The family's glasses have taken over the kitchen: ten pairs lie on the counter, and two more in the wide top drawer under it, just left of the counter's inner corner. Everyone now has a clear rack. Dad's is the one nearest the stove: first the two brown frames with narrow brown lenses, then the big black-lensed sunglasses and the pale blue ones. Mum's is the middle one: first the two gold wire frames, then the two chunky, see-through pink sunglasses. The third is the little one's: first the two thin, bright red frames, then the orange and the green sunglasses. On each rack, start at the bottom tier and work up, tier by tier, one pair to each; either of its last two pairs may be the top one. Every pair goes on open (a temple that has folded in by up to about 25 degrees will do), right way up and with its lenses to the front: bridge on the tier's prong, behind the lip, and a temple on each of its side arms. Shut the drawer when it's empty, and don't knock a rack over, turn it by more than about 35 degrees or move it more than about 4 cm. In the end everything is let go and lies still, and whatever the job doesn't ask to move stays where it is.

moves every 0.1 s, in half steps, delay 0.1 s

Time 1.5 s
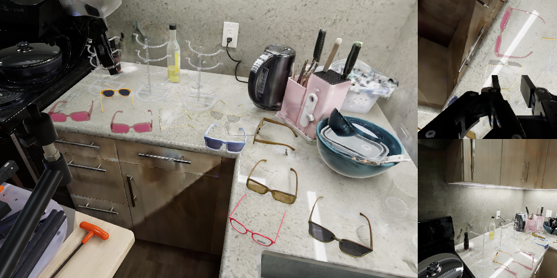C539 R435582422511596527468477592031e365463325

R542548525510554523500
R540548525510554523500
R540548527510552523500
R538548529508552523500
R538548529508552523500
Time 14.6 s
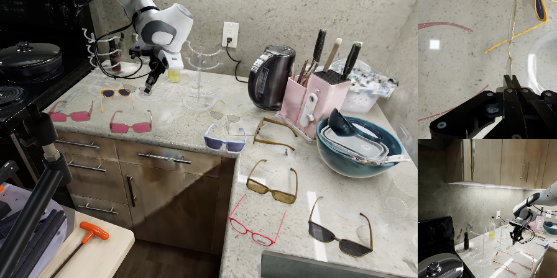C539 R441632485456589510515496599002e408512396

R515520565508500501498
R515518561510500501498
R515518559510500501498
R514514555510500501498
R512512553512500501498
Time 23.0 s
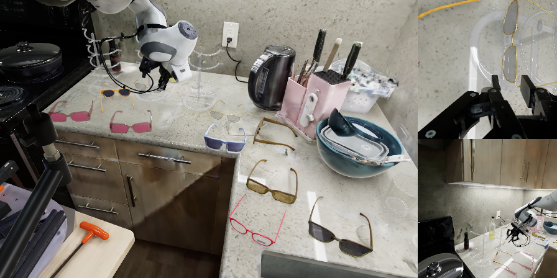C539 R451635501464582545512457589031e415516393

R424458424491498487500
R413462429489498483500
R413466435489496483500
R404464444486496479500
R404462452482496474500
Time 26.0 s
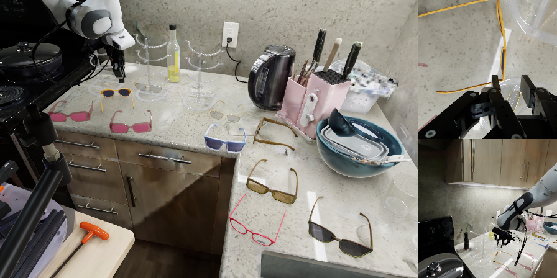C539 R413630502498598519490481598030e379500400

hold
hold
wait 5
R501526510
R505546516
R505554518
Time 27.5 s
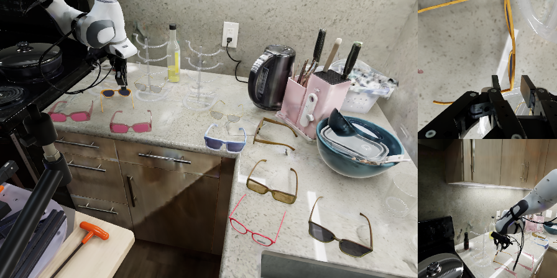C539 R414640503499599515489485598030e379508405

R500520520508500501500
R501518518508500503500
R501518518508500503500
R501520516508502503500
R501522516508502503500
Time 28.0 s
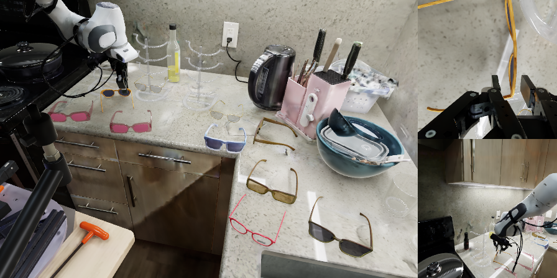C539 R414644504499599515489485598030e380511406

R501516516508500503500
R499510516508500503500
R499504516508500503500
R499502514508502503500
R499500512508502503470
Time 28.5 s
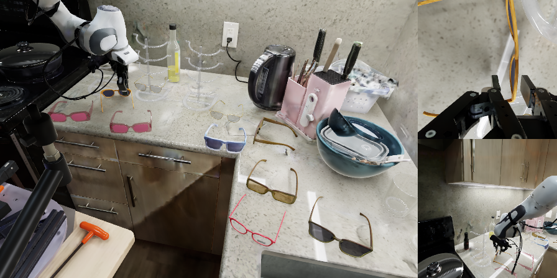C539 R414646505499599514489485598030e380513407

R499500510508502503470
R501502508506500502473
R500502504504500500484
R500502502502500500494
hold
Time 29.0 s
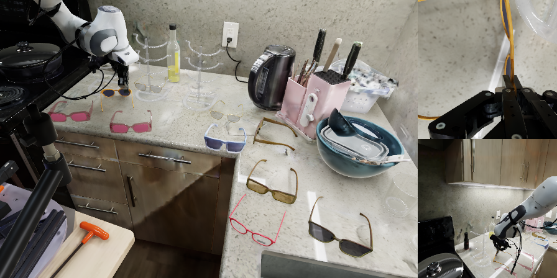C539 R414646506498598517490483598005e381513407

hold
hold
hold
hold
hold
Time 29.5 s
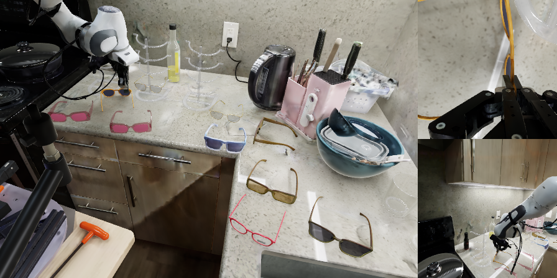C539 R414646506498598518490482598005e381513407

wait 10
R500482496
R500464496
R500434496
R502404494500498500496
R509388485498492500496
R514384471496486500496
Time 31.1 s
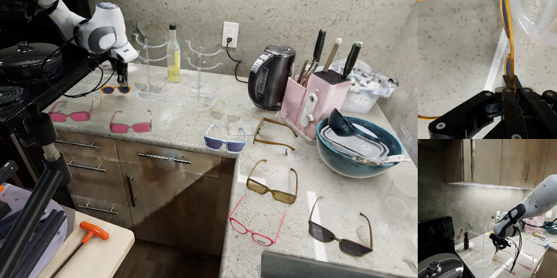C539 R414642508499598520489480597004e380511406

R524406454492472497496
R533432440488462497496
R540456431486452495496
R546470429486448495496
R544476431488444495496
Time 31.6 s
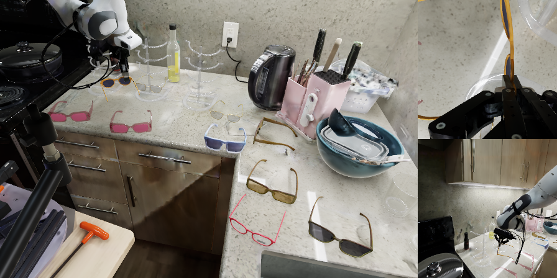C539 R418632503498598517470483594004e382503402

R542476433488444497496
R539474435490442497496
R539472437490442497496
R539470437490442499496
R539470437490442499496
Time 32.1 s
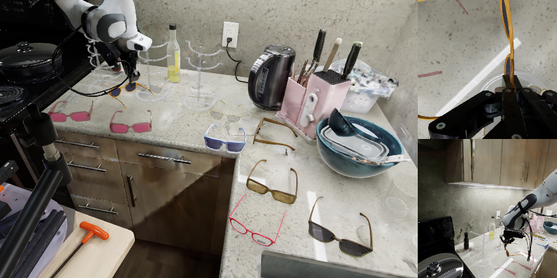C539 R426633493496599512436489576004e389501398

R541470437490442499496
R543470437490442499496
R543470435490442499496
R543470437492442499496
R543470437492442499496
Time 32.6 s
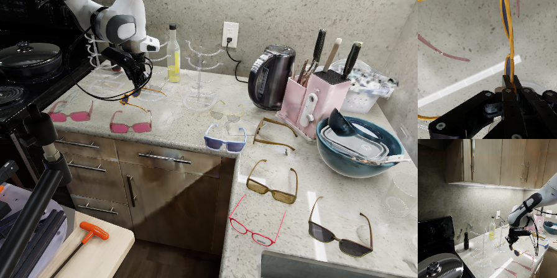C539 R433634485494600507416491553004e394499395

R543470437492440499496
R543470435492440499496
R543470435492442501496
R543470435492442501496
R545470437492442501496
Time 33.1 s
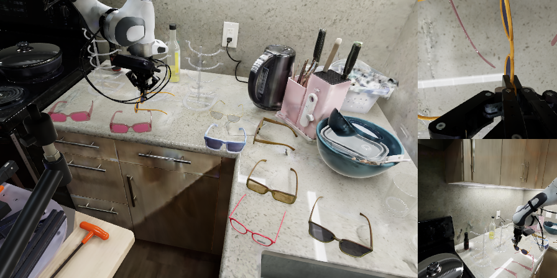C539 R440634477492600502402492520004e400498392

R545470437492442501496
R547470438492442503496
R547470438494442504496
R549470438494442504496
R549470438494442504496
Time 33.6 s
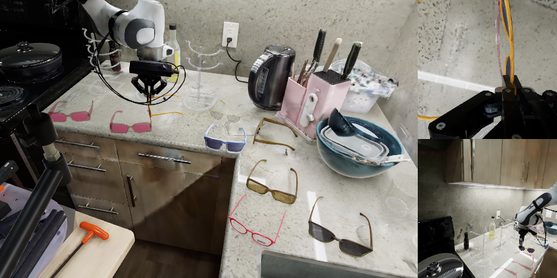C539 R447635468490599497402490485004e406498388

R549470438494442504496
R549470440494442504496
R549470440494442504496
R551472440494442505496
R553472440494442505496
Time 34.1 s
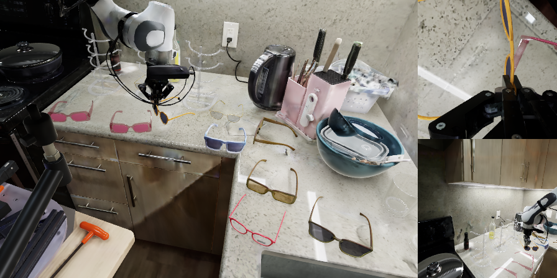C539 R454636459489599492414486451004e411498384

R553474442494444505496
R555478446496446506496
R550492456496454506496
R545506464496462504496
R536520475496474502496
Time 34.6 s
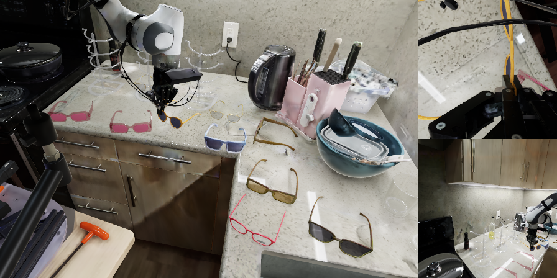C539 R460636450488598487435482426004e415498381

R529528484496484500496
R527526494496490500496
R526518500498494498496
R530512502
R532506505500496494496
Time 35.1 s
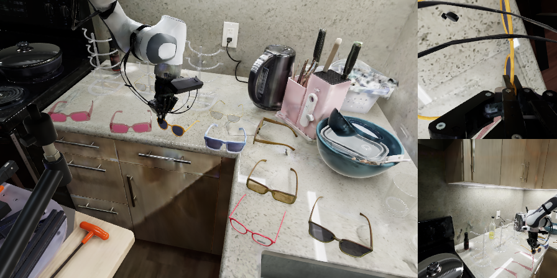C539 R461643447486598484442479422004e417502382

R532504505500498494496
R532504505500498494496
R532504505500498494496
R532506505500498494496
R532502505500498494496
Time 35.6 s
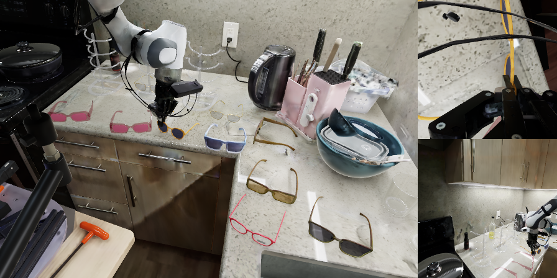C539 R461646447485598484442479421004e418504383

R532500503500498494496
R532500503500498494496
R532500503500498494496
R532500503500498494496
R532500503500498494496
R528498502
R520498500
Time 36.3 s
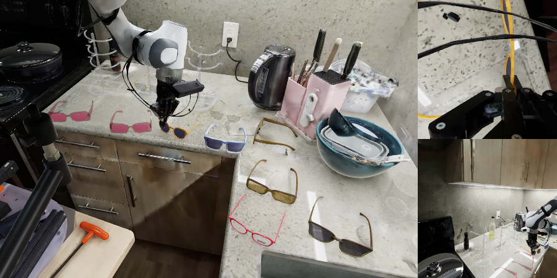C539 R463646447487598484443480420004e419505383

R510498499
hold
hold
R496498502
R496498502
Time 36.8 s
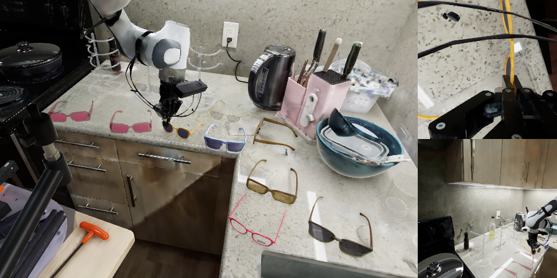C539 R465646447488598484443480420005e420506382

R496498502
R496498502
R496498502
R496498502
R496498502500500500522
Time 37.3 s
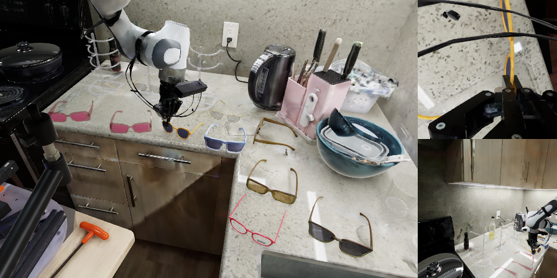C539 R465646447488598484442480421005e420506382

R496498500500500500522
R496498500500500500520
R498498498500500500510
hold
R500498498
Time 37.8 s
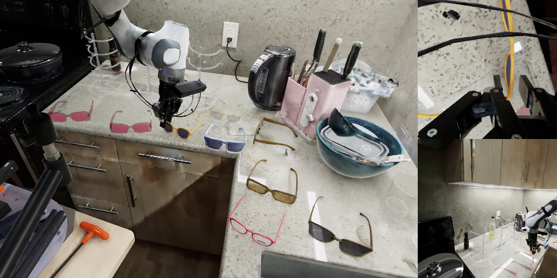C539 R464646447488598484442480421027e420506382

R500498498
R500498498
R500498498
R500498498
R500498498
R504480500
R506464502
R515448509502498494500
R523434516505496490500
R536436521512492481500
R548442526516488471500
R558454527519484463500
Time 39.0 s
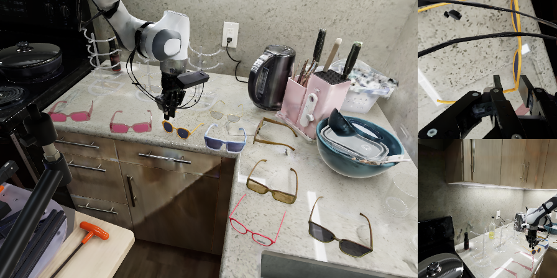C539 R469639452494599489442488419027e418502381

R560462525520482457500
R562464527520482455500
R562466527520482453500
R562464529520484453500
R564464529520484453500
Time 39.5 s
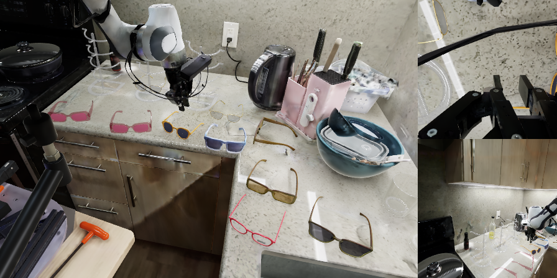C539 R483633459522597505452515414027e414499382

R564468529520484455500
R560474529517486459500
R542486522510490471500
R536506521508492479500
R532518521505494484500
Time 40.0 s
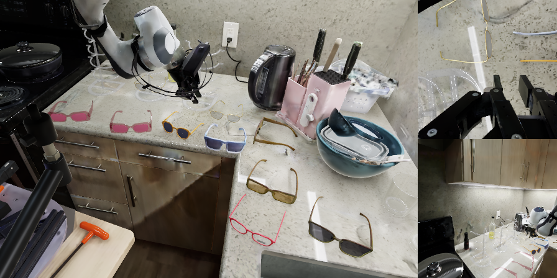C539 R493627465545587518466536413027e408500388

R536522521505496486500
R538524521503496488500
R535524519501496490500
R529524518501498492500
R527522518500498494500
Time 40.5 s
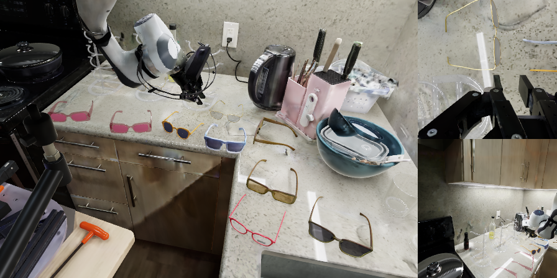C539 R497629466550584521470540413027e407504392

R525522516
R525522516
R521518514
R519514510
R517512507
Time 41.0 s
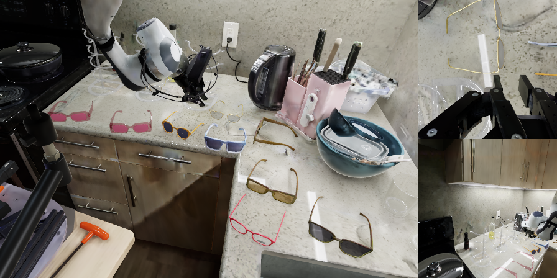C539 R499632468551584521471540413027e408508394

R516508505
R516508505
R514508505
R512508503
R508506503
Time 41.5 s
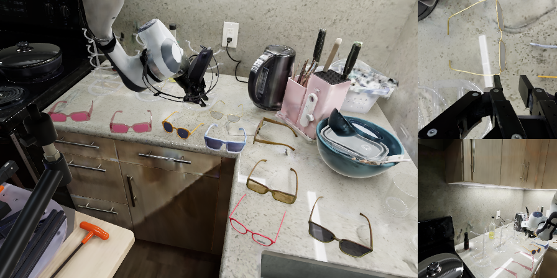C539 R501633469551583522471540413027e408509394

R504504502
hold
hold
hold
hold
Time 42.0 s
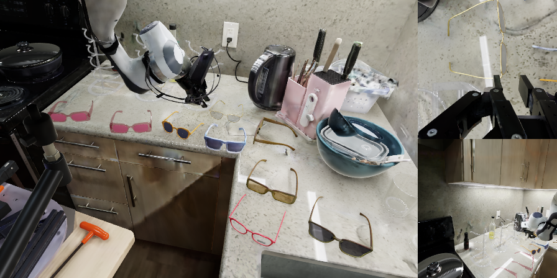C539 R501633469551583522472541413027e409511394

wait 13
R516520501
R530538504500502500500
R540548507
R545556514
R543556520
R538552521
R534546523
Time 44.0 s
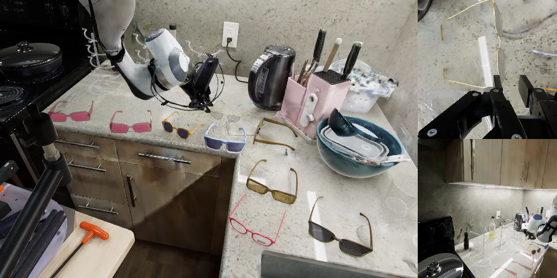C539 R505639469551583522470541414027e413516394

R529536518
R527530516
R525528514
R523526514
R523528512
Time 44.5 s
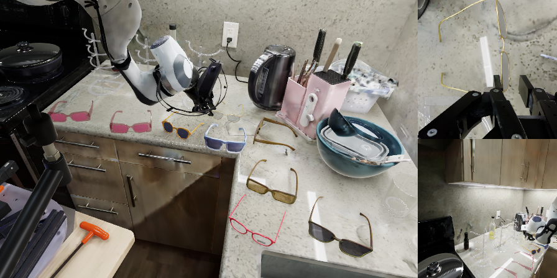C539 R508644471551583523470542414027e416522395

R523530512
R519526510
R515522507
R513518507
R511514507
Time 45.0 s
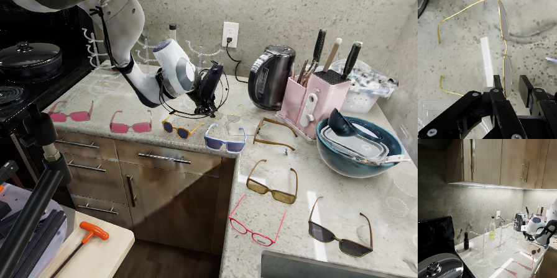C539 R510646471551583523470542414027e417525394

R510514505496500500474
R510514505496500500474
R508514505496500500477
R506510504498500500488
R504506502
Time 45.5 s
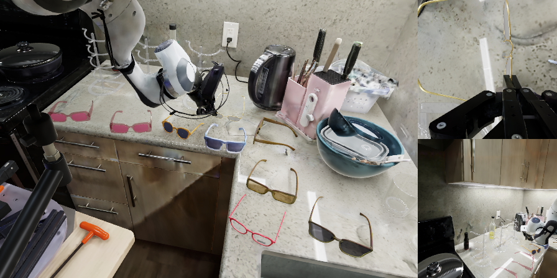C539 R511647472552583522471541414002e418526395

R500506500
R498506496
R496506496
R496506496
R496506496
R496506496
R496506496
R496506496
R496506496
R496506496
R496506496
R496506496
R496506496
R496506496
R496506496
R496488496
R496470496
R494440496
R491412493
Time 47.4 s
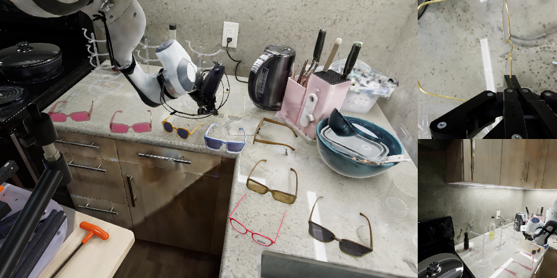C539 R512647473552583522471541414001e418526395

R473390486498500500499
R456378476
R427396462494500502499
R404418450492498503499
R398438444490498501499
